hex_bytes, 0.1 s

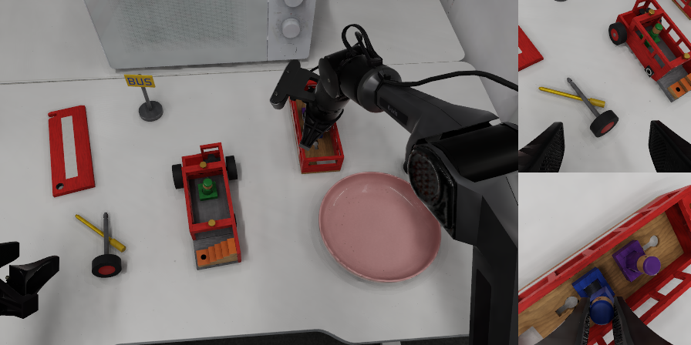R 110 630 520, -4 93 37, 46 -32 83, 15. L -293 515 196, 36 67 65, 92 -15 -36, 59. Camera 693, 0 85 53, 100 0 0

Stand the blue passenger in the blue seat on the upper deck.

7FB7F481D800800800E6180080080080080080065F
